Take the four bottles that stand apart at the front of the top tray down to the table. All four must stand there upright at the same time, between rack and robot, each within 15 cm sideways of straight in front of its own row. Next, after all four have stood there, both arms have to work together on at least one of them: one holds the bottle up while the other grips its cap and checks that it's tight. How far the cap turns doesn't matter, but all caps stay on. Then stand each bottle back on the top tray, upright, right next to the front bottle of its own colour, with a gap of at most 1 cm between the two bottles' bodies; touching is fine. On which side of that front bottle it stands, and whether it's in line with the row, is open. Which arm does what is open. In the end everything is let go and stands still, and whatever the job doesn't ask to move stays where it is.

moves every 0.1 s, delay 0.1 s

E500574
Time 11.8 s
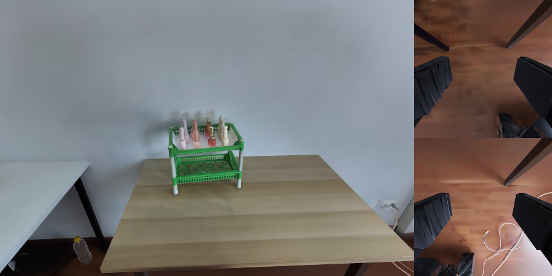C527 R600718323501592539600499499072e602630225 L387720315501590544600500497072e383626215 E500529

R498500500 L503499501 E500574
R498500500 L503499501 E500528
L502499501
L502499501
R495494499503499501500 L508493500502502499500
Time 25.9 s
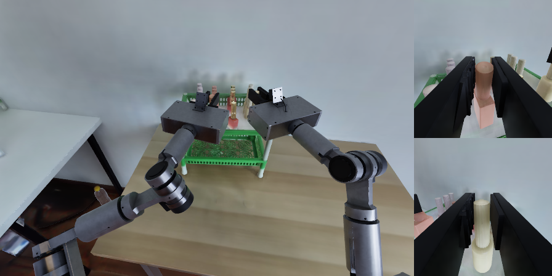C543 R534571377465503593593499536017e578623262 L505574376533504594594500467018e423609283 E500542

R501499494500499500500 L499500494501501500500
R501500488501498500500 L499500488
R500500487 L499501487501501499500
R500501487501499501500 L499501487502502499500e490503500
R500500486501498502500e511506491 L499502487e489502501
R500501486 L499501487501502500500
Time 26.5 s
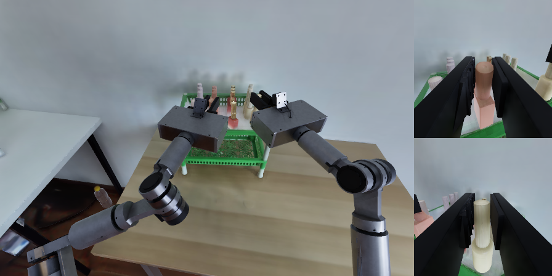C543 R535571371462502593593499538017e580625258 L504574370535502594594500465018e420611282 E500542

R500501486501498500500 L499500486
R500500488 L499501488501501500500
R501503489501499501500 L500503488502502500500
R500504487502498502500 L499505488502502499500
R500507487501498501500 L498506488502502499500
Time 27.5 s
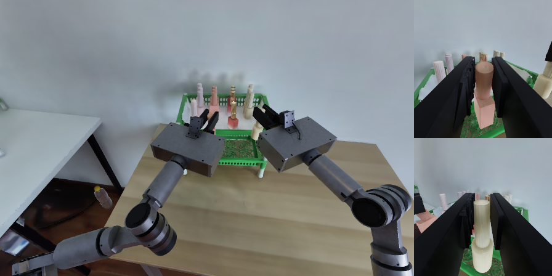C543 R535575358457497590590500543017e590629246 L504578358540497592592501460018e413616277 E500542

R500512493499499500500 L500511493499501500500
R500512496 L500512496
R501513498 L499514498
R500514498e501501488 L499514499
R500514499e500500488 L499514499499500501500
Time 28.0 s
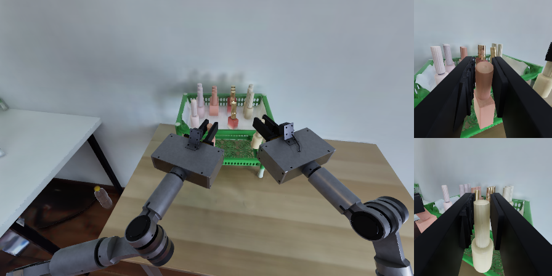C543 R535580356457497590590500544017e594630241 L504583355541497591591500459018e410618274 E500542

R500515499499500499500 L500514499
R501514498 L500514499
R501514498 L499514499
R500510499 L500509499
R500509500 L500509499
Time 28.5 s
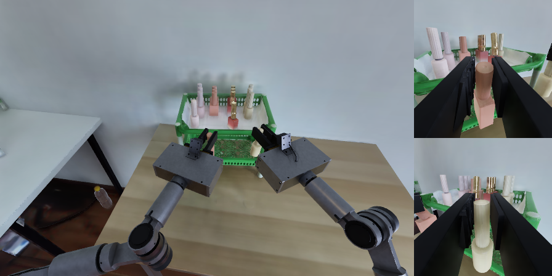C543 R536588355457498590590500543017e596630235 L503591355541498591591500459018e408620272 E500542

R500512500499500500500 L500513500499500501500
R500514499 L500514500
R501514499 L500514500
R501514499 L499514500
R500514500499500499500e501499493 L499513499
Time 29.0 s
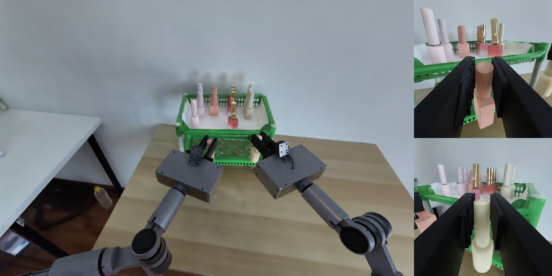C543 R536594355457499590590500543017e599630232 L503597354541499591591501459018e407621270 E500542

R500514500e500499493 L500514499e500503493
R501512500 L500511500499500500500e501503493
R500512499 L499512500
R500513499 L500513500
R500514500499500500500 L500514500
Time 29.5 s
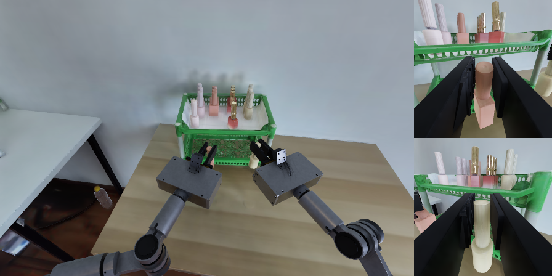C543 R536601355457500590590500543017e601630229 L503604354541500591591501459018e405622267 E500542

R500514500 L499513499499500501500
R500513499 L499514499
R501514499 L500514500
R501514499499500500500 L500514500
R500512500 L500511500
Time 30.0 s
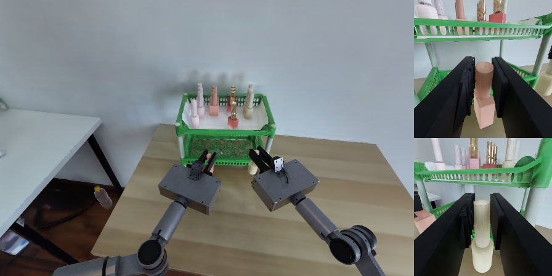C543 R536608355457500590590500543017e604630228 L503612354541501591591500459018e404623266 E500542

R500511500 L500512500
R500513499499500500500 L499513500
R500514499 L499513500499500501500
R501513500 L500514500
R501514500 L500514499
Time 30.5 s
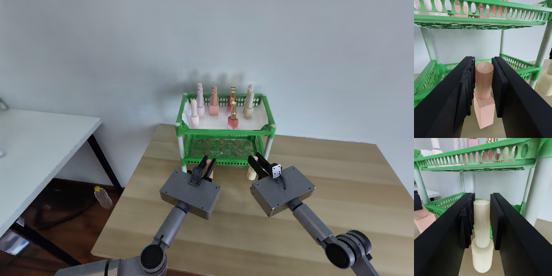C543 R537616355457502590590500543017e607630227 L503619354541502591591501459018e404623265 E500542

R500514499499499499500 L500514500
R500514499 L500513500
R501511500 L500511500499499500500
R500511500 L500511500
R500512500 L500512499
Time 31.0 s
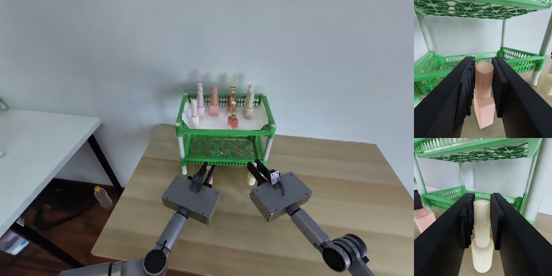C543 R537623354456503590590500544017e610630227 L503626354540503591591501460018e404623265 E500542

R500512500 L499512499
R500509499 L500509500
R500506499 L500506500
R500505500 L500505500
R500505500 L500504500
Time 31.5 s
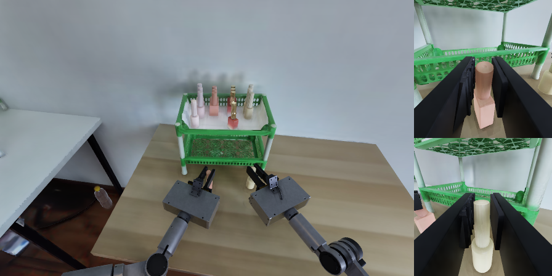C543 R537628354456503590590500544017e612630228 L503632354540503591592501460018e404623264 E500542

R500504500 L500504500
R500502500 L500503500
R500501500
R500500500499500500527 L500500500500500500527
R500500500499500500527 L500500500500500500527
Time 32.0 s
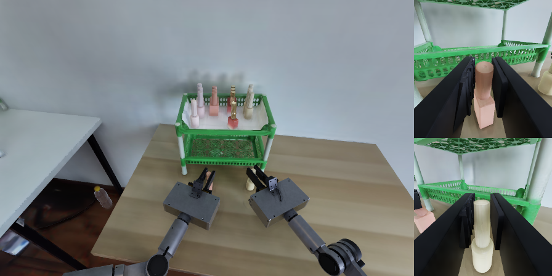C543 R537630354456503590590500544027e612630228 L503633354540503591592501460028e404623264 E500542

R500499500500500500506 L500500500500500500506
hold
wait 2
R500492499 L499492500
R500483499 L499483499
R501482499 L499483499
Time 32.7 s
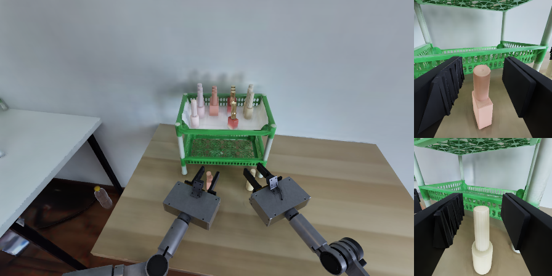C543 R537629354456504590590500544044e612630228 L503632353541503591591501459045e404623264 E500542

R501483499 L499484499
R501491499 L499491499
R500498500
hold
hold
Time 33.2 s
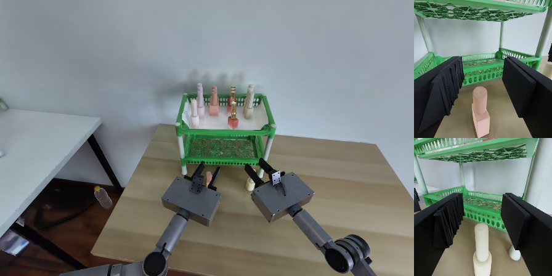C543 R538622354456503590590500544044e611630227 L503625352541502591591501459045e404624264 E500542

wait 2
R498493500500501500500 L496493501
R496487500501502501500 L492486501
R492478500 L487477502500498500500
R490473500501502501500 L484470503
R488464501502504502500 L480462504501498499500
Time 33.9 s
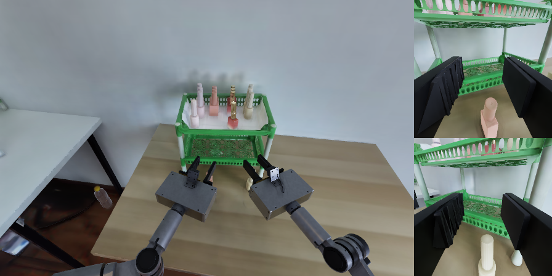C543 R535616353458503591591500542044e603629225 L499617353539502592592502460045e401624264 E500542

R486460501501504502500 L476456505502497499500
R485457502501504502500 L476453505502497499500
R485456504502504503500 L476452506502497499500
R488462509501502503500e466493514 L485459511501498499500e507497507
R492469514499501501500e478496524 L492467516499498499500e512496511
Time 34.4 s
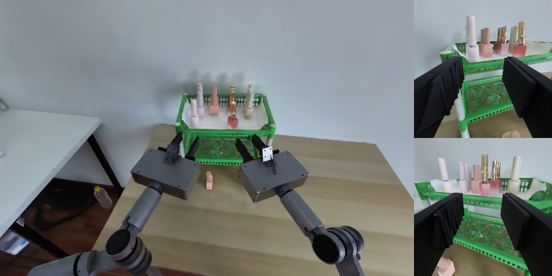C543 R527595355464500593593502536044e579626225 L486594356534500594594502466045e398622267 E500542

R494467527498501499500 L498467528497499500500
R495465539497501499500 L506466539496500501500
R497474525e494496544 L504478524
R499487507e513504524 L502490506
R499498501
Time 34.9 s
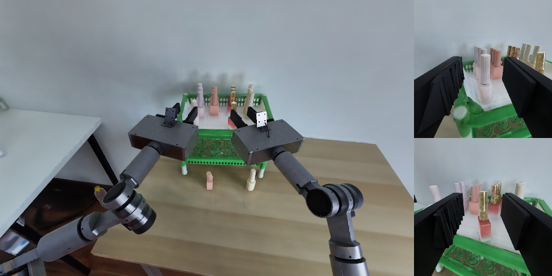C543 R524581367465503594594504534044e569623242 L486580369533504594595501467045e405617278 E500542

hold
hold
hold
R498500505 L502500506
R496500511 L505501511
R495500513500499500500e510501521 L505500512
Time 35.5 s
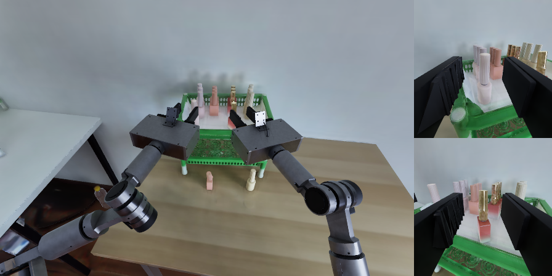C543 R524582368465504594594503535044e571624245 L486581370533504594594501467045e406616278 E500542

R496500513e513501523 L505500512
R496499513 L505500512
R495499513 L504500512
R495500513499500500500 L505500512
R496500511e507498517 L504500511
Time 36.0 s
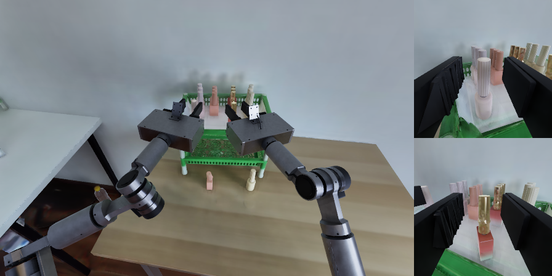C543 R521582375464504593593503535044e573624254 L489581377533504594594501467045e408614282 E500542

R497499509e510500516 L503499509
R498499508 L503499508
R499500506 L502500505
R499500503 L501500503
R499500501500499500468 L500499502501500500469
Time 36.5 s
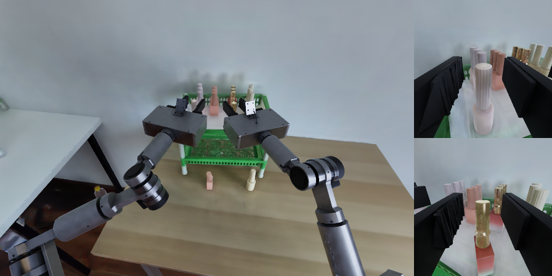C543 R520582380465505593594503535044e575623260 L491581382533504594594501467045e409612284 E500542

R500500501500499500468 L500500501501500500469
R500500500500500500491 L500500500500500500491
hold
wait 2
R500491500500500500507 L500492500500500500506
R500483500 L500483499
